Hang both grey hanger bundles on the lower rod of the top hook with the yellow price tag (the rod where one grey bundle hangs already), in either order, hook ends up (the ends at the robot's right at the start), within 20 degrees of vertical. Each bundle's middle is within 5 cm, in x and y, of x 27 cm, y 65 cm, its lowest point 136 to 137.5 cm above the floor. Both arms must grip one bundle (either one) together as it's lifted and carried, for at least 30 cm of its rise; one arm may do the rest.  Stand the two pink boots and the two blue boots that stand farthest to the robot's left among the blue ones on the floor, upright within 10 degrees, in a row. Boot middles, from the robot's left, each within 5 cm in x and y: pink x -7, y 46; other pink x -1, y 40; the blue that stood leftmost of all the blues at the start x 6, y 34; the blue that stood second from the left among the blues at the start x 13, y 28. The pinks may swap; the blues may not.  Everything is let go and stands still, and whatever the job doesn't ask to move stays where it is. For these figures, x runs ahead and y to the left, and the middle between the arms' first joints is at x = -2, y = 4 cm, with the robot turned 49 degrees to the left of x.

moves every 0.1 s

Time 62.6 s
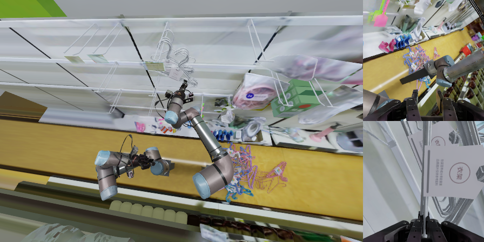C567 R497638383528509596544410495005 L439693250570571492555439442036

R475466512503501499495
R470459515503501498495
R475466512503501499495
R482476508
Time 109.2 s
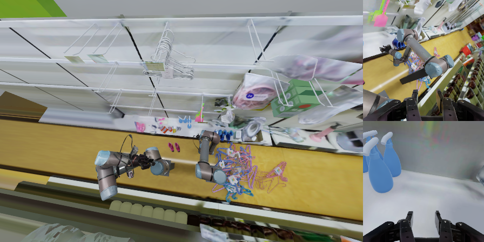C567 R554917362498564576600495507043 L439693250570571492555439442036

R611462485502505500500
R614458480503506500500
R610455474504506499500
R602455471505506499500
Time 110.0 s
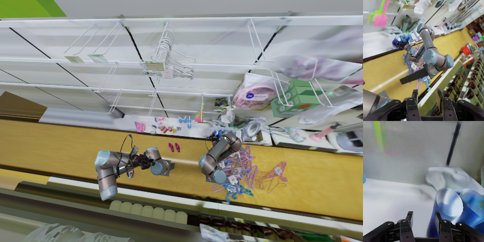C567 R599899352505560580600493498043 L439693250570571492555439442036

R537478482504503499500
R523486488502502499500
R513492493
R507496496
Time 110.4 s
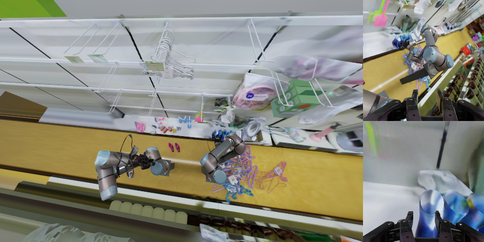C567 R607894348508558581600492496043 L439693250570571492555439442036

R503498498
hold
hold
hold
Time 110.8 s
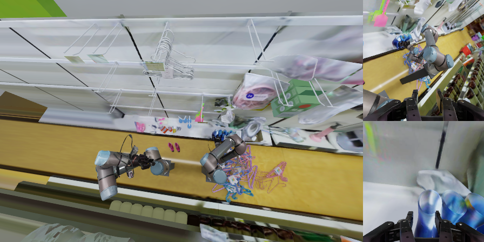C567 R608893348508558581600492496043 L439693250570571492555439442036

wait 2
R499502506
R498503512499502500500
R497504518498503500500
R497505522498503500500
R498504519498503500500
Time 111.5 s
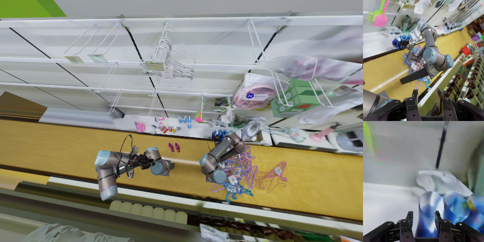C567 R607894351509559580600492494043 L439693250570571492555439442036

R498505520498502500500
R499507520498502500500
R499509521
R499510522498502501500
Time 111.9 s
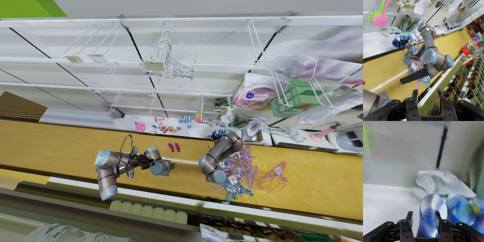C567 R607896356511560579599492492043 L439693250570571492555439442036

R499510523
R499510523498502501500
R499508518
R500510517
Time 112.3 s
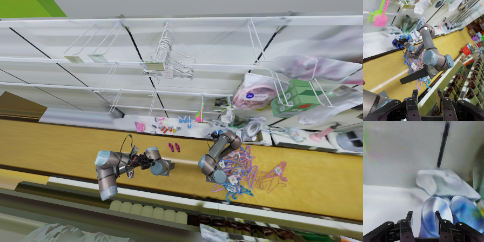C567 R607898361511561578599493491043 L439693250570571492555439442036

R501512517
R502514517
R501516517
R500515514
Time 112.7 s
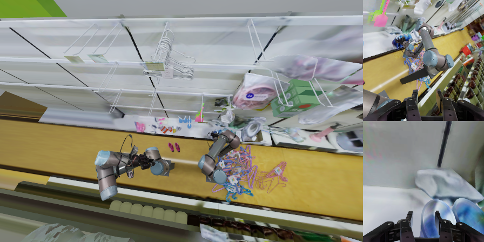C567 R607900365512561578599493491043 L439693250570571492555439442036

R500511510500500500460
R500508506500500500460
R499505503500500500460
R499504501
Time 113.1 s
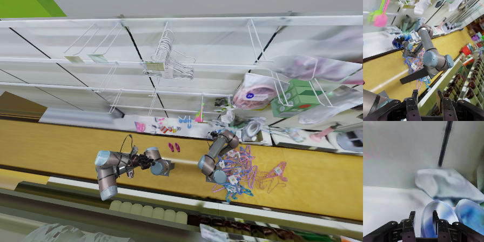C567 R607902367512561578599493491028 L439693250570571492555439442036

R499503500500500500465
R499502500500500500480
R499502499500500500489
R499502499500501500490
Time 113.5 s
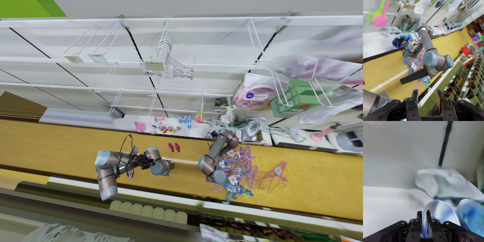C567 R607902367512561578599493491010 L439693250570571492555439442036

R499501499499501500490
hold
hold
hold
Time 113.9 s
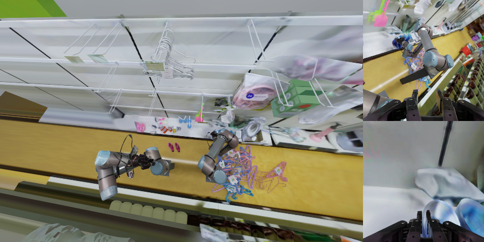C567 R607903367512561578599492490010 L439693250570571492555439442036

hold
R500494500
R500487500
R494476488506501500491
R487466478512501499491
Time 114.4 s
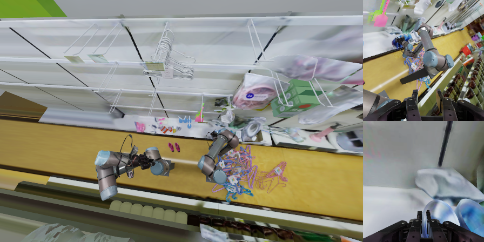C567 R607900366513561578599493490009 L439693250570571492555439442036

R489469479513501498491
R491477482510501499491
R494487489506501499491
R497493494503501500491
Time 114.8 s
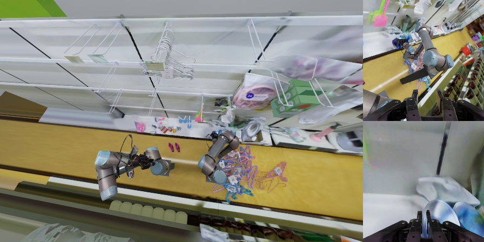C567 R605895362514554583599493488009 L439693250570571492555439442036

R498496497
R499498498
hold
hold
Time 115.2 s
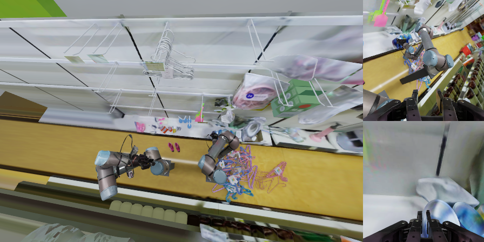C567 R604894361514552584599493487009 L439693250570571492555439442036

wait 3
R491502499
R469505492498501500492
R437507480495503501492
R407508463494505502492
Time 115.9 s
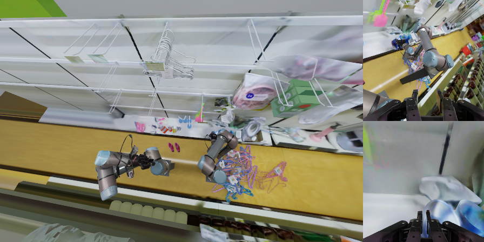C567 R597895360515554583599493487009 L439693250570571492555439442036

R388505445493506502492
R409502451495505501492
R410497439496506500492
R419491432497506499492
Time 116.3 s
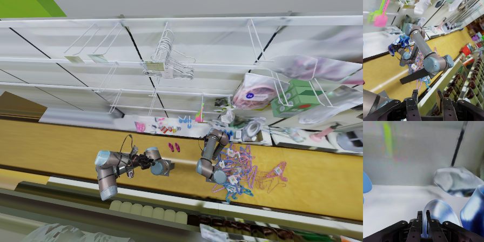C567 R573896347518558579598494482009 L439693250570571492555439442036

R428488430499506499492
R444487439500505499492
R463490456500504499492
R479493473
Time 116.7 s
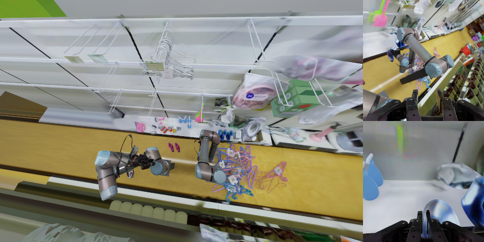C567 R559893333522559578597493478009 L439693250570571492555439442036

R489496485
R495498493
R498499496
hold
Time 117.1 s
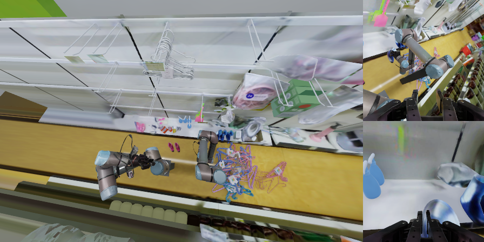C567 R557892330523559578597492477009 L439693250570571492555439442036

hold
hold
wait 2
R495503503500498500492
R479512506500495500492
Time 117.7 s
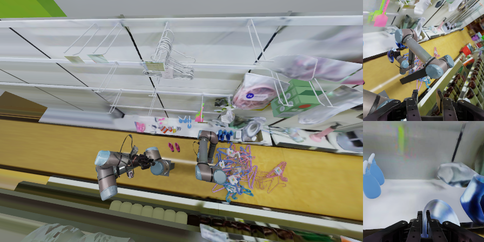C567 R557892330523559578597492477009 L439693250570571492555439442036

R455526509500489500492
R426542510499482500492
R397556509499475501492
R371566504498470500492
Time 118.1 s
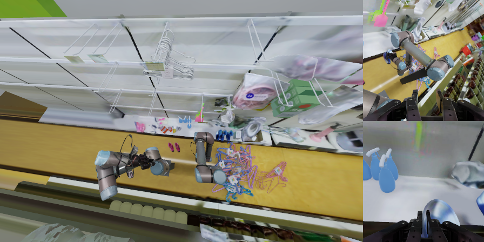C567 R541901332512559580599492490008 L439693250570571492555439442036

R393553501499475500492
R379556492499473500492
R368557481499471500492
R393545482499477500492
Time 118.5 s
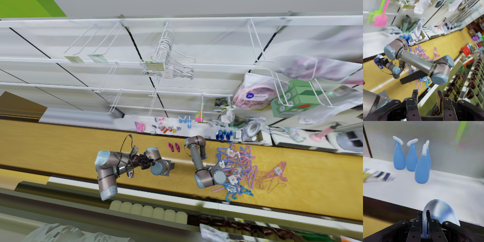C567 R512915331494560580599492514008 L439693250570571492555439442036

R381547471498474500492
R379546462498474500492
R404536467499479500492
R404534461499479500492
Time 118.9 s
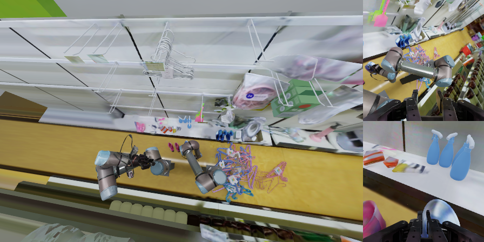C567 R485925324477561576594493534008 L439693250570571492555439442036

R415529461499482499492
R430523465499485499492
R451516474500489499492
R470510483500494500492
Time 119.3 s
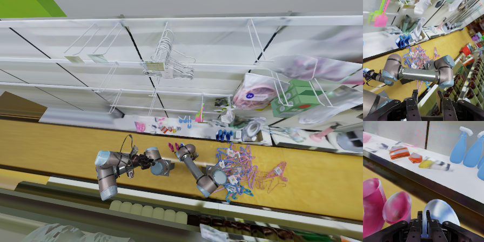C567 R468931316468561572589492546008 L439693250570571492555439442036

R484505491500497500492
R492503495
R496502498
R498501499
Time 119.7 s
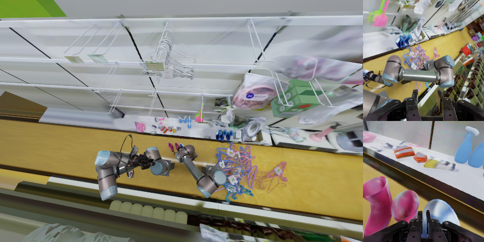C567 R466932314467561572588492547008 L439693250570571492555439442036

hold
hold
hold
hold
R501501500500499500536
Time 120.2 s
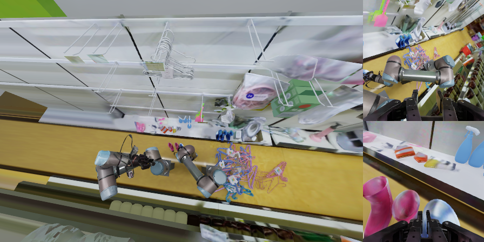C567 R465932314467562571588492547008 L439693250570571492555439442036

R501502500500499500536
R501502500500499500536
R501502500500500500536
R502484498506499503530
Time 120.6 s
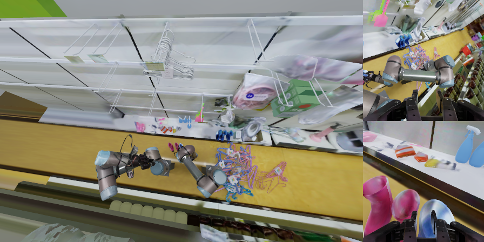C567 R465933314466561571588493548036 L439693250570571492555439442036

R503466495511499506515
R511458500511500506500
R519457504509500504500
R518468505505501503500
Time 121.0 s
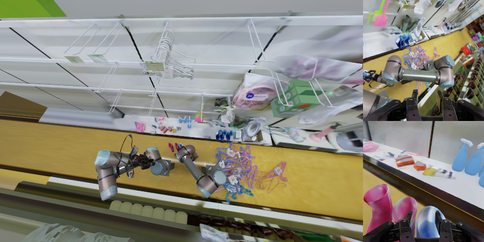C567 R468925313464554576588492548044 L439693250570571492555439442036

R513477506503501502500
R508487504
R504493502
R501496502
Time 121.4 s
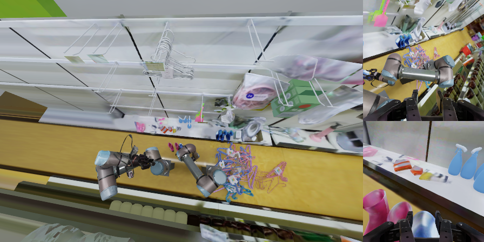C567 R470921314464553577588493547044 L439693250570571492555439442036

R500497501
R500498501
hold
hold
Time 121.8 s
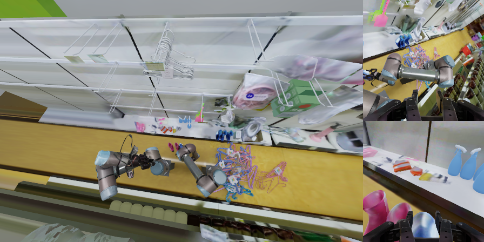C567 R470920315464552577588493547044 L439693250570571492555439442036

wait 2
R501501502
R506501508499500499500
R514501518499501498500
R524500529498503497500
R536500540497504496500
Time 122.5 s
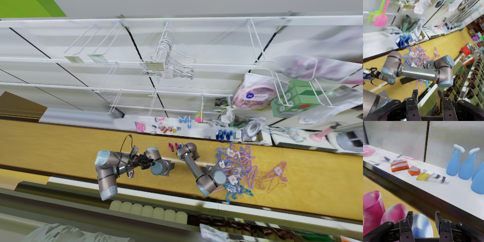C567 R473920318465553577588492546044 L439693250570571492555439442036

R549500551496505496500
R562499559496506496500
R576498565495507496500
R589496569495508496500
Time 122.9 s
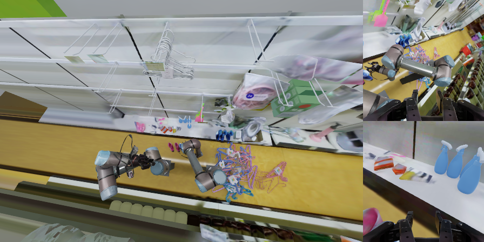C567 R487920332470557577590490542044 L439693250570571492555439442036

R602494569495509496500
R615492567495510497500
R592493550496508498500
R600491546496508499500
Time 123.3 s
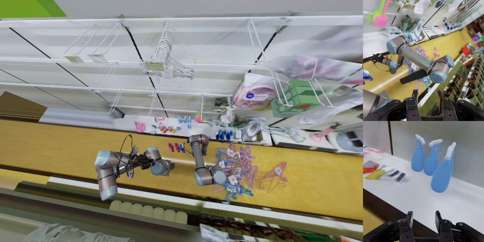C567 R511918348478561576593489535044 L439693250570571492555439442036

R608488541497509500500
R624485538497510501500
R601487528498508501500
R610484522499509502500
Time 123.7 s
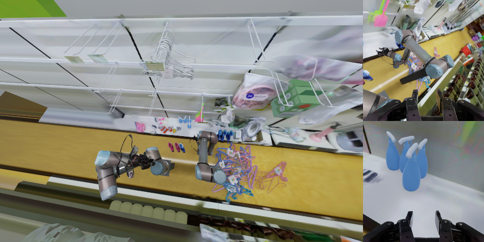C567 R537915358483562576595490529044 L439693250570571492555439442036

R617481516500509502500
R630477510502510503500
R604481505502508502500
R608479498503509502500
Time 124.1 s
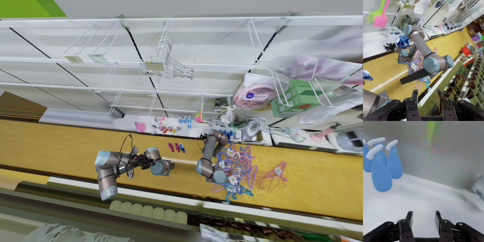C567 R565910361488561578597492522044 L439693250570571492555439442036

R610476491504509502500
R617473484505510502500
R620470478506511502500
R615469473506511502500
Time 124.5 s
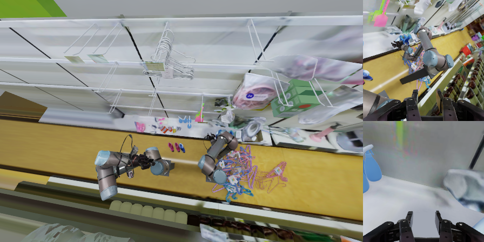C567 R592904359493558581599493513044 L439693250570571492555439442036

R606470469507511501500
R593472468506510501500
R579476470506509500500
R562480474505507500500
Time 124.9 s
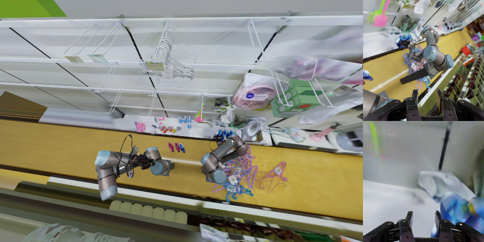C567 R615897352500554584600493505044 L439693250570571492555439442036

R544485480504505500500
R528491486502503500500
R516495492
R508498496
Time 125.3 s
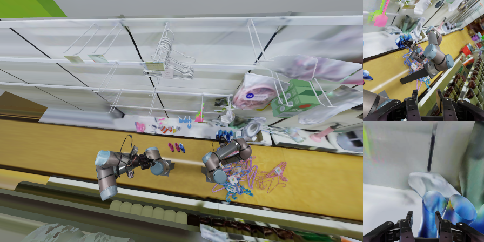C567 R624894348503552586600492501044 L439693250570571492555439442036

R504499498
hold
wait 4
R499501506499500500500
R499501512497500500500
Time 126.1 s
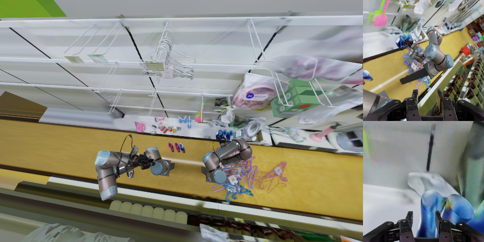C567 R624894348503552585600493501044 L439693250570571492555439442036

R499502518495500500500
R500502522494500500500
R500502519494500500500
R500504520495500500500
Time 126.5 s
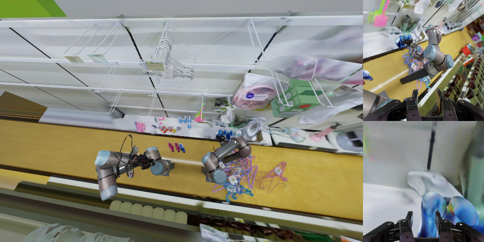C567 R624895352503555583600493501044 L439693250570571492555439442036

R500505520496500500500
R500507521496500499500
R501508523496500499500
R501509523496500499500
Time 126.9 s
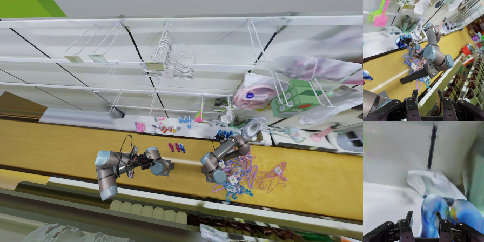C567 R624896357503559581600493502044 L439693250570571492555439442036

R501509524496500500500
R500507518497500500500
R500509517
R500511517
